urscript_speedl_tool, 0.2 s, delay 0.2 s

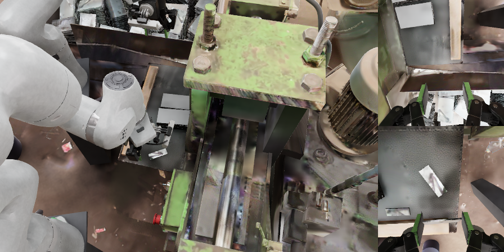R -153 921 433, 2 100 -4, -19 -3 -98, 63. L -105 751 766, 1 100 0, -98 1 18, 59. Camera 974, 0 87 49, 100 0 0

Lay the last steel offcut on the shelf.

speedl(in_tool([0.012, 0.000, 0.030, 0.00, 0.02, 0.02]), a=5) # right
rq_move(189) # right
speedl(in_tool([0.000, 0.000, 0.000, 0.00, 0.00, 0.00]), a=5) # left
rq_move(81) # left
